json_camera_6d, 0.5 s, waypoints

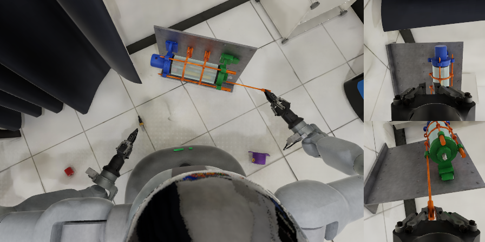R 372 -128 1044, -59 -76 26, 6 -36 -93, 12. L -184 43 955, 44 -81 38, 8 -39 -92, 14. Camera 1268, 0 -18 -98
{"right": {"position": [0.372, -0.128, 1.044], "rotation": [-0.805, 0.534, -0.257, 0.057, -0.362, -0.930], "gripper": 0.012}, "left": {"position": [-0.184, 0.043, 0.955], "rotation": [-0.893, -0.437, 0.109, 0.076, -0.386, -0.920], "gripper": 0.014}}

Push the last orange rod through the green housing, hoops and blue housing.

{"right": {"position": [0.316, -0.141, 1.046], "rotation": [-0.805, 0.534, -0.260, 0.060, -0.362, -0.930], "gripper": 0.000}, "left": {"position": [-0.184, 0.043, 0.955], "rotation": [-0.893, -0.437, 0.109, 0.076, -0.386, -0.919], "gripper": 0.015}}
